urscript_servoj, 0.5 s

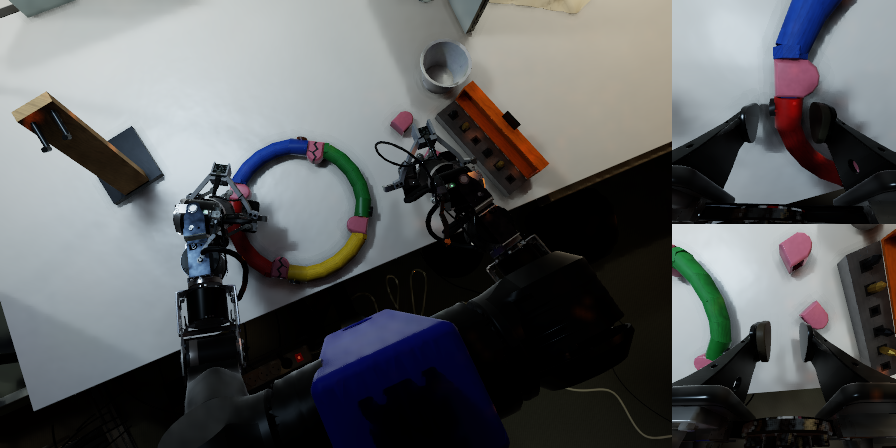R joints -7 23 -6 98 23 -15 -55, 255 -228 72, 47 -4 -88, -10 -99 -1, 34. L joints -22 -9 21 61 -12 -18 61, 333 130 19, 22 -13 -97, -52 -86 0, 62. Camera 93 12 919, 14 -6 -99, -41 -91 0
servoj([-0.1300, 0.4084, -0.1065, 1.7116, 0.4099, -0.2573, -0.9538]) # right
rq_move(150) # right
servoj([-0.3785, -0.1640, 0.3677, 1.0590, -0.2130, -0.3089, 1.0614]) # left
rq_move(67) # left

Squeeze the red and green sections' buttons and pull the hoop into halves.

rq_move(154) # right
servoj([-0.3811, -0.1576, 0.3727, 1.0608, -0.2080, -0.3138, 1.0606]) # left
rq_move(188) # left
